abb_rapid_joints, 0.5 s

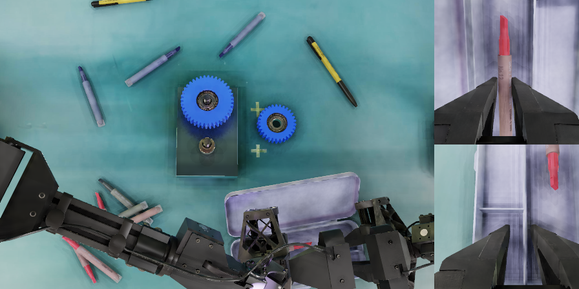R joints 49 4 63 62 -28 -29, -174 -204 16, -13 67 -73, 98 19 -1, 16. L joints -22 47 -31 20 61 -37, -165 -106 29, 20 -32 -92, -98 -15 -16, 10. Camera -160 5 804, 21 -2 -98, 0 -100 2
T_ROB_R: MoveAbsJ [48.7,3.5,63.5,61.8,-27.7,-28.7], vmax, fine, tool0;
T_ROB_R: g_MoveTo 16.3;
T_ROB_L: MoveAbsJ [-22.5,46.9,-30.7,20.4,61.1,-37.4], vmax, fine, tool0;
T_ROB_L: g_MoveTo 9.8;

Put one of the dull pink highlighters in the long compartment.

T_ROB_R: MoveAbsJ [48.2,3.9,63.6,61.7,-27.5,-28.3], vmax, fine, tool0;
T_ROB_R: g_MoveTo 15.9;
T_ROB_L: MoveAbsJ [-22.5,47.6,-30.7,20.4,61.0,-37.5], vmax, fine, tool0;
T_ROB_L: g_MoveTo 22.3;
